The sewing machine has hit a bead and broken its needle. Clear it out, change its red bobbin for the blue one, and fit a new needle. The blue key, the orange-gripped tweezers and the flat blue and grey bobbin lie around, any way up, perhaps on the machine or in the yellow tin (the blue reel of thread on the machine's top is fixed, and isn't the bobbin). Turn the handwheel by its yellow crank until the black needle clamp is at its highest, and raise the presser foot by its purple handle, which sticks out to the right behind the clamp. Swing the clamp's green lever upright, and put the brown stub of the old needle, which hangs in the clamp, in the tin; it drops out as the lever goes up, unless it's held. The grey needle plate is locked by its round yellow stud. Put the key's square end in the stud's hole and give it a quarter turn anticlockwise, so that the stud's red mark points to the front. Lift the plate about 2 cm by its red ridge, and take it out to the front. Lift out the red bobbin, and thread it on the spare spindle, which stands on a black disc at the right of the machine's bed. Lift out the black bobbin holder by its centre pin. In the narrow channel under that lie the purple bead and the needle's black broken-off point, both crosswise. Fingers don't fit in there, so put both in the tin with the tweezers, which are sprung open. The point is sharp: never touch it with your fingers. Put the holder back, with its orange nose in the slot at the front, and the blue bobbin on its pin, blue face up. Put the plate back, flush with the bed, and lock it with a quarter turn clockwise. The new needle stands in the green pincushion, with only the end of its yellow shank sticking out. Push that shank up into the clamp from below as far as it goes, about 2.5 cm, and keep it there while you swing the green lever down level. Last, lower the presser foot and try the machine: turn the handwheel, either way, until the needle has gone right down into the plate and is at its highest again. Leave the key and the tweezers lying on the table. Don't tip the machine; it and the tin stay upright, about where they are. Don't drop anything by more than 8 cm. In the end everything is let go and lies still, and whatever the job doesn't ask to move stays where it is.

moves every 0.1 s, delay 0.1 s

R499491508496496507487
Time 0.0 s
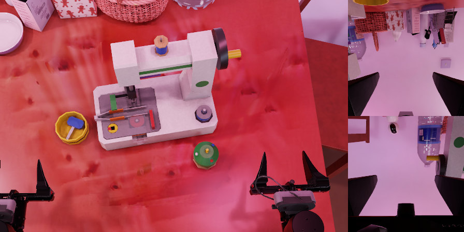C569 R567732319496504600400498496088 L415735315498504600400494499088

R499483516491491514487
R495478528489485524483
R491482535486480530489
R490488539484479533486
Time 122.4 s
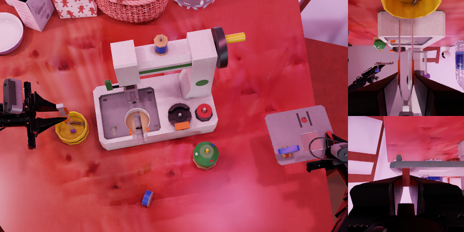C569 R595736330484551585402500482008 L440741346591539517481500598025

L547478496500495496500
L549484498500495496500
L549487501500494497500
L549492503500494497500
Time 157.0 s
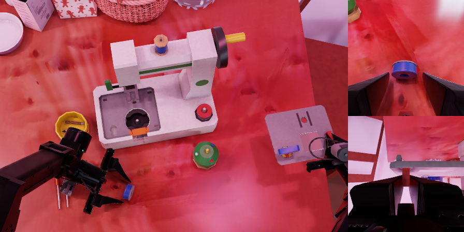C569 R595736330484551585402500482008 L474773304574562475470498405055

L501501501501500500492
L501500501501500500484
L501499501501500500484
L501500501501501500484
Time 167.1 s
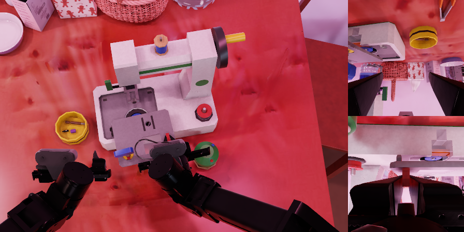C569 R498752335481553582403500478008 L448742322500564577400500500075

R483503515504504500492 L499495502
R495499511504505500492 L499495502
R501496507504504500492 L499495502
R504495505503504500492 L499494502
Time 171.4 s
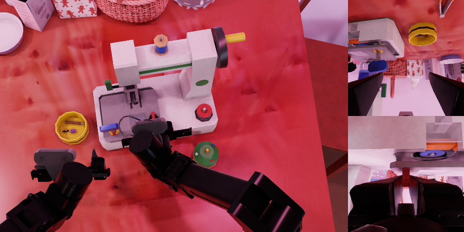C569 R491755351486550585401500484008 L447741323500562579400500499075

R495505506
R497506503
R497506501
R497505500
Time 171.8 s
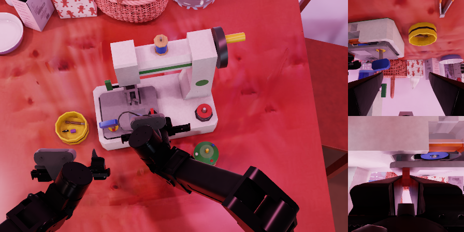C569 R490757354485550585401500483008 L447741323500562579400500499075

R498506500
R497506500
R498507500
R498507500
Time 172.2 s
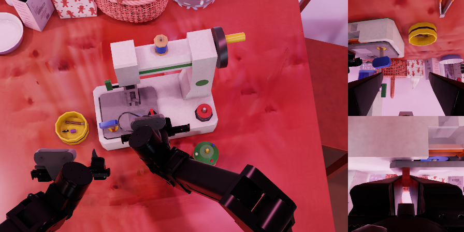C569 R490759354485550585401500483008 L447741323500562579400500499075

R498508500
R499509499
R499507499
R500505499
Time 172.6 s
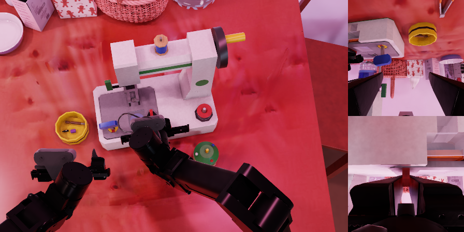C569 R489760354485550585401499483008 L447741323500562579400500499075

R500504499
R500504499
R500504499
R499504499
R499504499
R500504499
R500504499
R500504499
R500504499
R500504499
R500504499
R500502499
R500499499
R500500499499499499520
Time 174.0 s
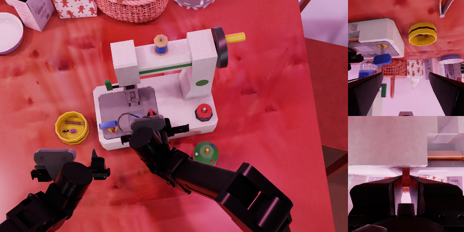C569 R489760354484550585402499482008 L447741323500562579400500499075

R500500499499499499520
R500500499500500499515
hold
hold
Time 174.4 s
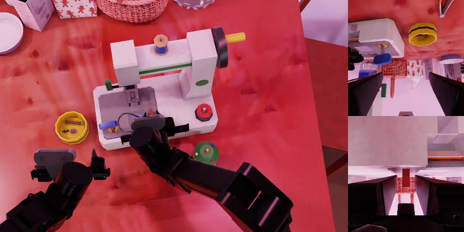C569 R489760355484550585402499482027 L447741323500562579400500499075

hold
hold
R503494489
R504488479
R508478476
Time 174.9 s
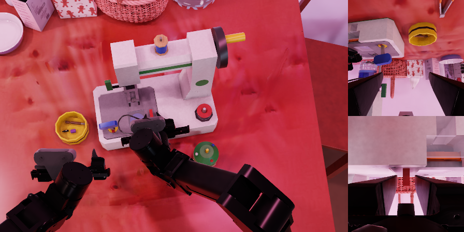C569 R490759352484550585402500482027 L447741323500562579400500499075

R512473477500499500500
R520463482
R524456485499499499500
R528453488
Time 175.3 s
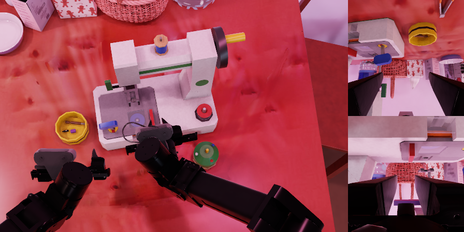C569 R495746344483549585402499481027 L447741323500562579400500499075

R529455488498498498500
R530457488498497498500 L509490503499497500500
R531457489499497498500 L518480507499495500500
R534458489498497498500 L530492515499491500500
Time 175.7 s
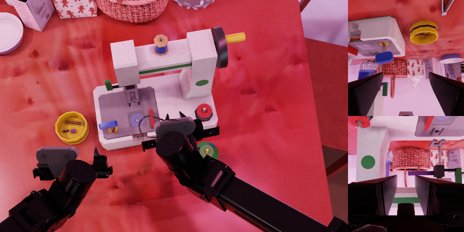C569 R506727341482549585402499480027 L450738324498562578400500498075

R536459488498497498500 L537509520497489500500
R540465487498497498500 L533523524497489500500
R543470487498496498500 L525525527499490499500
R548481486499496498500 L513521524500494499500
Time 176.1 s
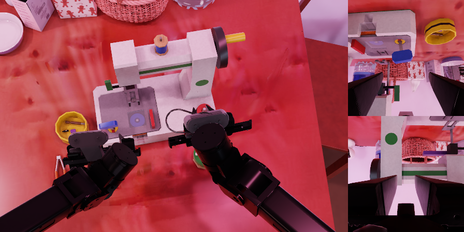C569 R521711338481549585402499478027 L463742332489565575401498486075

R550489485499496499500 L505515520501497499500
R549507486499495499500 L501507512
R547519487499495499500 L502503505
R541530488499495499500 L501501501
